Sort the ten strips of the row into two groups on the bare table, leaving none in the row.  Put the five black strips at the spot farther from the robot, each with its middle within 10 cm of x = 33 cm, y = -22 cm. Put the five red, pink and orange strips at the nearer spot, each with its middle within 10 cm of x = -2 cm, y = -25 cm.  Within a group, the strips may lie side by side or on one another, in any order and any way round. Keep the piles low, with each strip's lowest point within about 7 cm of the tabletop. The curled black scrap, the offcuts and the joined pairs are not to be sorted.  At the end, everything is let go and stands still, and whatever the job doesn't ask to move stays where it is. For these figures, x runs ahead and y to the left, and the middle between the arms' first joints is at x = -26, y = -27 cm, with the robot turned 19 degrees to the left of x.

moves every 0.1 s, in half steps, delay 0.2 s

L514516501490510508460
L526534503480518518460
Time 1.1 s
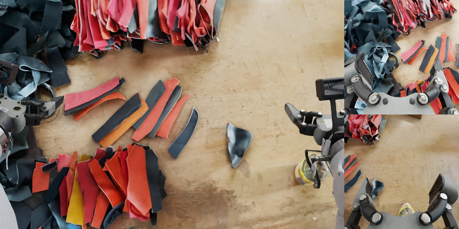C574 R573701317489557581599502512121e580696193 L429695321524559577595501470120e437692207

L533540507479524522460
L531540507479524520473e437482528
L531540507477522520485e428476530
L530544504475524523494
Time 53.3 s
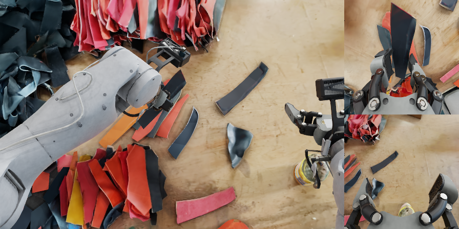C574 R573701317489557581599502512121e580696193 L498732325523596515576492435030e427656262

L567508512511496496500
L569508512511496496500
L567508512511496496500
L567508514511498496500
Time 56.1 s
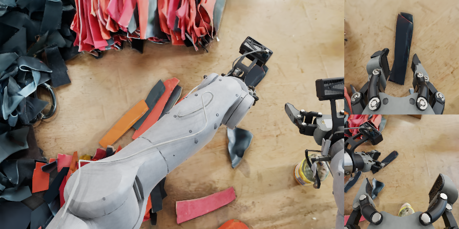C574 R573701317489557581599502512121e580696193 L545743338532585542581499441043e472660259

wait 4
L475468484495504505518
L451434471488506510518
L442440476492508507511
L443464480495506503500
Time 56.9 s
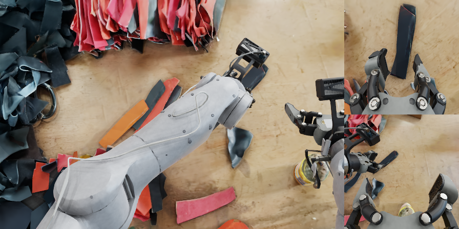C574 R573701317489557581599502512121e580696193 L538739334527589537580500441059e464660261

L436486476493504505500
L460492485
L462494486497504504500
L449496479495506505500
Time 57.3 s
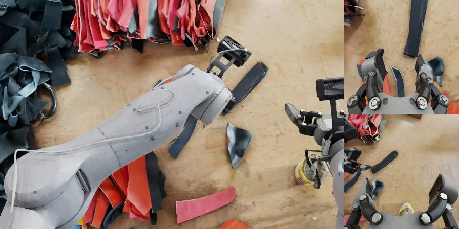C574 R573701317489557581599502512121e580696193 L526734331525591534579501439060e448660264

L431498479493504505500
L458498485e461508490
L460498485496502501500e464510488
L451496480493504503500
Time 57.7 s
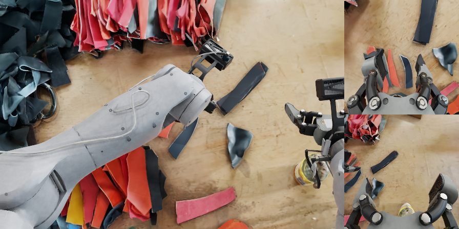C574 R573701317489557581599502512121e580696193 L514735328522593530578502437060e438659263

L430498481495504505500
L460496487
L460498485495502503500
L449498479493504505500
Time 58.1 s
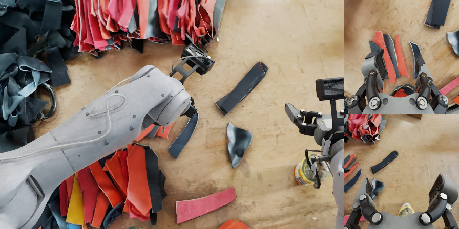C574 R573701317489557581599502512121e580696193 L503735325520594526576502436060e430659261

L431500479493504505500
L458500485
L458502485495502503500
L449502479495504503500
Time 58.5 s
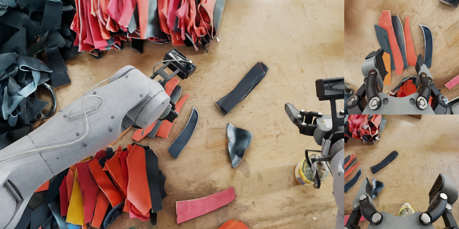C574 R573701317489557581599502512121e580696193 L492736322517596522575502434060e422658258

L437504481495504505500e460500477
L459502483495502503500
L472500488496502501500
L472502488
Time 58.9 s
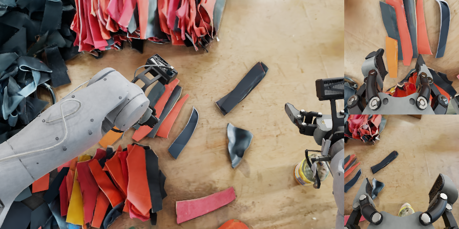C574 R573701317489557581599502512121e580696193 L481737318514597517574501433060e416658255

L471502490498502502500
L479502492498502502500
L485500493
L487500493498502502500
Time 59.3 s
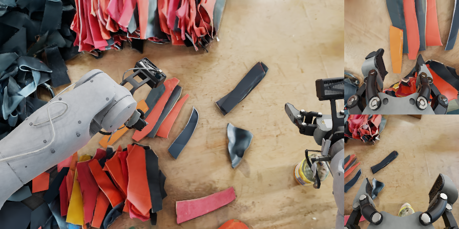C574 R573701317489557581599502512121e580696193 L476738316513598515573501432060e413657254

L491500492
L493500494
L491500494
L493500492498502500500
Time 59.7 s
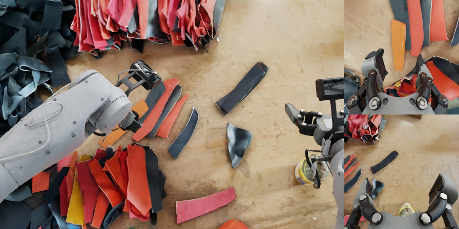C574 R573701317489557581599502512121e580696193 L472738315511598514573502432060e411657253

L495498495
hold
hold
L504498499
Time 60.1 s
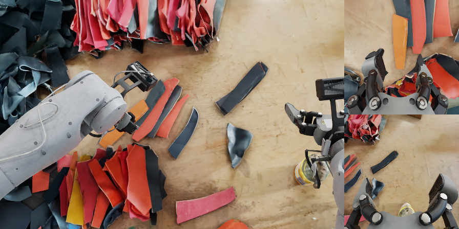C574 R573701317489557581599502512121e580696193 L471739315511598513573501431060e410656252

L504498499
L504498499
L504498499
Le499492506
Le499492506
hold
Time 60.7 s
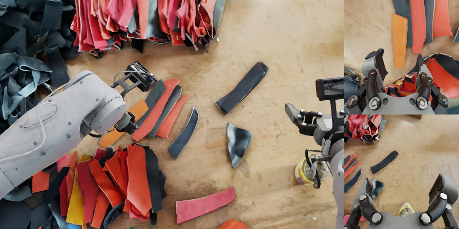C574 R573701317489557581599502512121e580696193 L471739314512598513572500431060e410656252

hold
hold
L499512504496498509495
L499526504490496516495
L499532506490496520495
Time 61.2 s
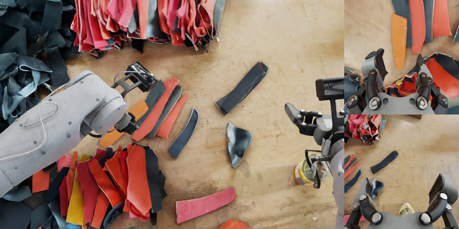C574 R573701317489557581599502512121e580696193 L471739314509599512572502431059e412656254

L494532509490494520495
L496534507494496511495
L497536505499498504495
L494530501500500502495
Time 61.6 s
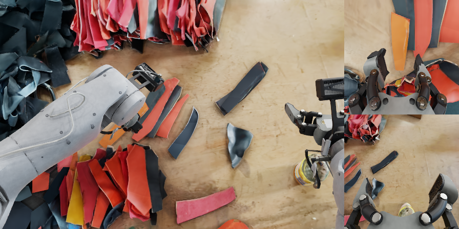C574 R573701317489557581599502512121e580696193 L472745315498600506574505433052e420657258

L495526497500500502495e507498506
L496518499500498502495e505494507
L494514501500498502495
L493512503500498502495
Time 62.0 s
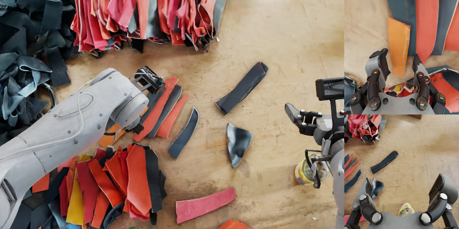C574 R573701317489557581599502512121e580696193 L472749315498600506574506432046e422658259

L491510502500500500495
L492508500500500502495
L490508500502498502495
L490508500502498502495
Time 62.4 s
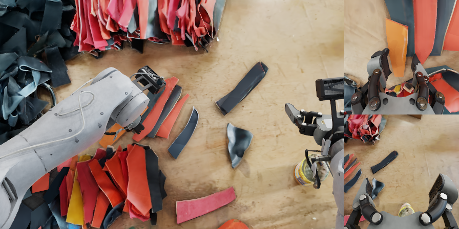C574 R573701317489557581599502512121e580696193 L472749315498600506573505432041e422658259

L490508500500498502495
L490508500500498502495
L490508500500498502495
L488508499500498502495
